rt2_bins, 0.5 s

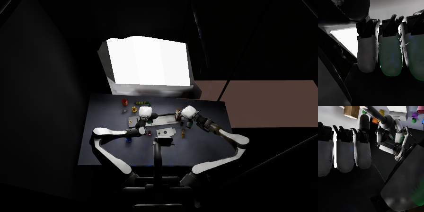R 448 -171 120, -11 56 -82, -86 -47 -21, 90, tips 25 133 71, 28 16 79, 19 75 5, 35 73 -7, 50 72 -24. L 498 77 90, 33 -68 -65, 93 12 34, 51, tips 37 -117 67, 38 -40 71, 19 -76 8, 34 -74 -5, 46 -74 -24. Camera -182 24 1294, 54 -1 -84, 0 -100 1

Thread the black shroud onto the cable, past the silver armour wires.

0 128 128 128 128 128 128 1 128 128 128 128 128 128 128 128 128 128 128 128 128 128 128 129 120 128 128 128 128 242 128 128 128 128 128 128 128 128 128 128 128 128 128 128 128
